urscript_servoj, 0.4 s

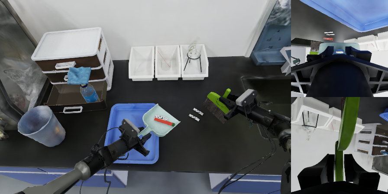R joints -19 102 -61 -85 -55 50, 454 -260 209, 73 62 -28, -67 74 -12, 16. L joints -28 80 -32 45 -17 -37, 305 82 152, 65 -58 -49, 67 75 1, 26. Camera -8 -4 852, 58 11 -81, 7 -99 -9
servoj([-0.3257, 1.7817, -1.0561, -1.4922, -0.9661, 0.8805]) # right
rq_move(207) # right
servoj([-0.4913, 1.3881, -0.5579, 0.7777, -0.2970, -0.6405]) # left
rq_move(177) # left

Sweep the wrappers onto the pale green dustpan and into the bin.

servoj([-0.2802, 1.8416, -1.1355, -1.4757, -0.9392, 0.8772]) # right
rq_move(224) # right
servoj([-0.4457, 1.1619, -0.5064, 0.6128, -0.0822, -0.5752]) # left
rq_move(255) # left
